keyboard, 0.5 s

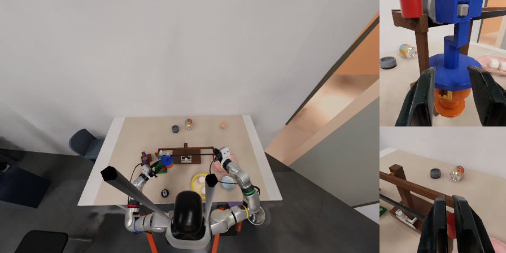R 149 765 433, -49 24 84, 86 -1 50, 7. L -197 887 399, 69 -8 72, 72 -6 -69, 32. Camera 1077, 0 78 63, 100 0 0

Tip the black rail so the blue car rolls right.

R> w1 x1
